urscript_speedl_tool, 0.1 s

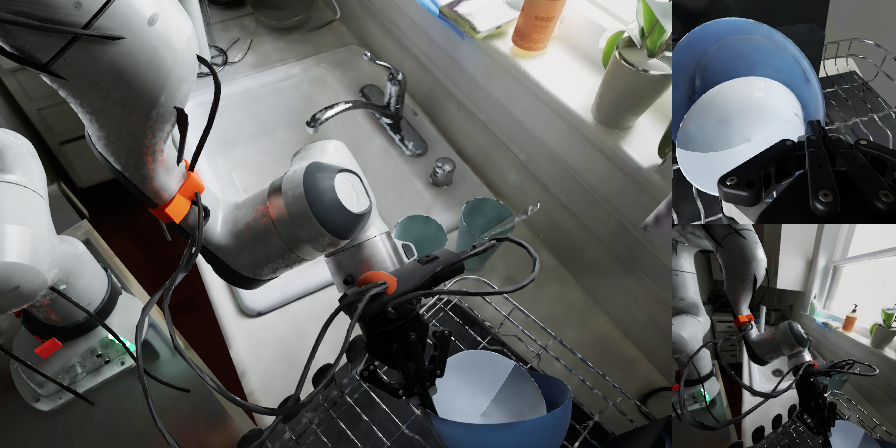R 112 581 136, 39 47 -79, -90 3 -43, 3. Camera 932, 0 82 58, 100 0 0

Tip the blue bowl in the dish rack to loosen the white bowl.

speedl(in_tool([-0.082, -0.009, -0.016, 0.06, -0.98, 0.16]), a=5)
rq_move(254)
